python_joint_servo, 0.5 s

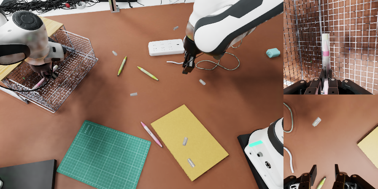R joints 38 -9 -2 -156 6 152 138, 333 -284 133, 2 7 -100, -95 31 0, 40. L joints -71 9 34 -143 32 144 -29, 410 321 87, 19 34 -92, -52 -76 -39, 12. Camera -133 -55 716, 53 -5 -85, -13 -99 -3
right.servo_j([0.656, -0.156, -0.043, -2.727, 0.104, 2.653, 2.413])
right.gripper.move(0.040)
left.servo_j([-1.231, 0.158, 0.600, -2.494, 0.563, 2.506, -0.503])
left.gripper.move(0.012)

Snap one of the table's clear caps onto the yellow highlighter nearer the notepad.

right.servo_j([0.549, -0.074, -0.084, -2.741, 0.046, 2.707, 2.583])
left.servo_j([-1.182, 0.275, 0.580, -2.476, 0.592, 2.617, -0.556])
left.gripper.move(0.000)
